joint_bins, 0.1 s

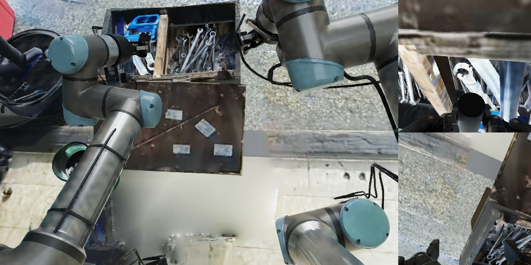R joints 86 -110 100 -100 -88 -5, 433 -203 416, 34 0 -94, -2 100 0, 88. L joints 61 -85 105 -150 -96 -10, 619 83 308, 49 -40 -77, 42 89 -19, 34. Camera 4 -7 1064, 38 1 -93, -28 -95 -13

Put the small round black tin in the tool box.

128 128 128 128 128 128 255 128 129 129 127 128 128 0
